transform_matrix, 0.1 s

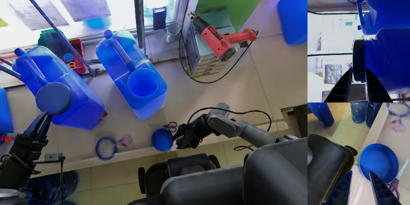R 155 37 72, -27 61 -75, 91 41 0, 36. L 331 486 412, 86 -51 -5, -4 2 -100, 26. Camera 165 149 1022, 23 -4 -97, -19 -98 0
right matrix: -0.303 0.913 -0.273 0.155 0.681 0.408 0.608 0.037 0.666 -0.002 -0.746 0.072; gripper: 0.036
left matrix: -0.515 -0.043 0.856 0.331 -0.857 0.023 -0.515 0.486 0.003 -0.999 -0.049 0.412; gripper: 0.026

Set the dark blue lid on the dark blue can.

right matrix: -0.303 0.913 -0.273 0.155 0.681 0.408 0.608 0.036 0.666 -0.002 -0.746 0.072; gripper: 0.035
left matrix: -0.515 -0.043 0.856 0.328 -0.857 0.023 -0.515 0.489 0.003 -0.999 -0.049 0.412; gripper: 0.041
